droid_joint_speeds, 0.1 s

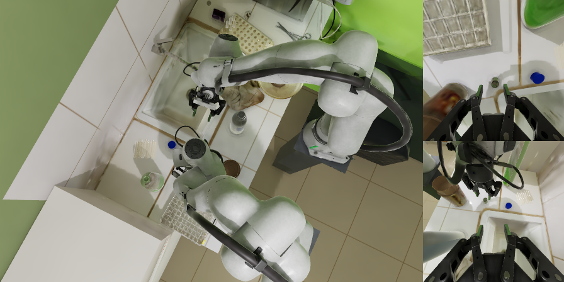R joints 11 7 -6 -138 59 129 -139, 467 -77 143, -3 66 -75, 98 15 10, 57. L joints 5 12 -26 -148 14 159 -113, 408 78 46, 0 0 -100, 99 -14 0, 57. Camera 283 209 1526, 8 -15 -99, -90 -45 0

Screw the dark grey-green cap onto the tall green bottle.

[0.01, 0.00, -0.01, 0.00, 0.00, 0.00, 0.00, 0.37, -0.01, -0.01, 0.01, 0.00, -0.02, 0.00, 0.01, 0.38]
